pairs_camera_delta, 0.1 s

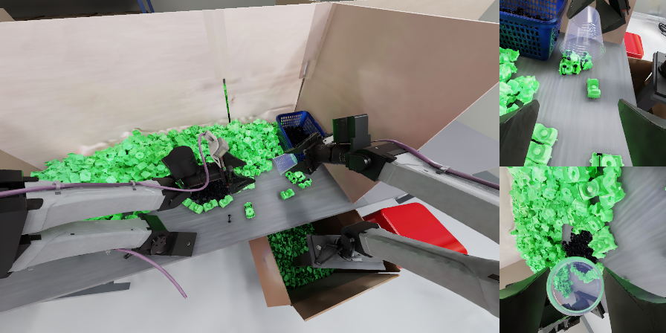R 150 -31 510, -49 -11 86, 45 82 36, 56. L -9 15 479, 95 -25 22, 32 63 -71, 87. Camera 569, -2 -61 -79

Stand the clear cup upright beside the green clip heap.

R: position x=-28 y=+22 z=+2 rotation rx=-9.0 ry=-9.4 rz=+8.5 grip=-2 | L: position x=+3 y=-6 z=-1 rotation rx=-0.3 ry=-0.1 rz=-0.7
